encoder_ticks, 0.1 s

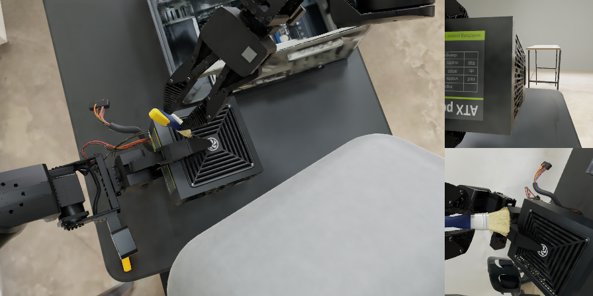R joints 58 -140 -51 -115 110 7 -41, 306 61 357, -36 74 -56, -87 -49 -9, 20. L joints -48 69 -86 -112 -51 -28 17, 284 30 185, 7 -96 -28, -1 28 -96, 89. Camera 154 41 883, 18 -5 -98, -29 -96 0
2713,452,1466,738,3301,2130,1576,20,1504,2834,1071,771,1472,1724,2236,89

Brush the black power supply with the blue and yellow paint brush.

2778,395,1452,815,3349,2193,1574,0,1504,2834,1071,771,1472,1724,2236,48
